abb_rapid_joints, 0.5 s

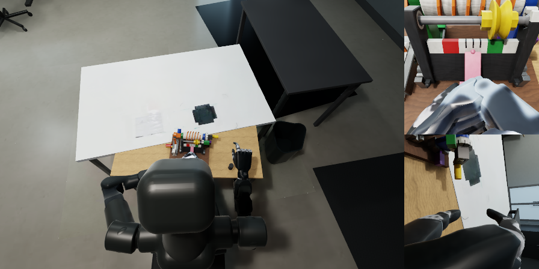R joints 3 -8 0 -30 -71 4 0, 408 -232 165, 84 33 -44, 49 -10 86, 34, tips -22 104 165, -24 158 181, -27 98 112, -46 102 113, -63 103 107. L joints -43 34 -73 -11 116 0 -5, 423 -8 45, 71 -10 -70, -12 -99 2, 29, tips 47 108 158, 49 162 162, 42 111 103, 62 113 95, 77 117 89. Camera -27 -37 1125, 47 -3 -88, -4 -100 2
T_ROB_R: MoveAbsJ [3.3,-7.7,-0.4,-30.0,-70.7,4.4,0.2], vmax, fine, tool0;
T_ROB_R: g_MoveTo 34.3;
T_ROB_R: Set_thumb [-22.5,103.6,164.7];
T_ROB_R: Set_index [-24.4,157.9,181.5];
T_ROB_R: Set_middle [-27.0,97.6,111.9];
T_ROB_R: Set_ring [-46.4,102.4,113.5];
T_ROB_R: Set_little [-63.5,102.8,107.1];
T_ROB_L: MoveAbsJ [-43.3,33.9,-73.1,-11.3,115.9,0.2,-4.6], vmax, fine, tool0;
T_ROB_L: g_MoveTo 29.5;
T_ROB_L: Set_thumb [47.0,108.3,158.5];
T_ROB_L: Set_index [49.5,161.6,162.4];
T_ROB_L: Set_middle [42.0,110.9,102.5];
T_ROB_L: Set_ring [61.7,112.8,95.1];
T_ROB_L: Set_little [77.4,117.1,89.0];

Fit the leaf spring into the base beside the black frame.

T_ROB_R: g_MoveTo 39.1;
T_ROB_R: Set_thumb [-22.5,103.7,164.6];
T_ROB_R: Set_index [-24.3,157.2,181.4];
T_ROB_L: MoveAbsJ [-42.4,33.6,-73.3,-10.9,117.0,1.3,-4.1], vmax, fine, tool0;
T_ROB_L: g_MoveTo 0.0;
T_ROB_L: Set_thumb [47.1,108.0,158.5];
T_ROB_L: Set_index [49.5,161.5,162.4];
T_ROB_L: Set_ring [61.6,112.9,95.0];
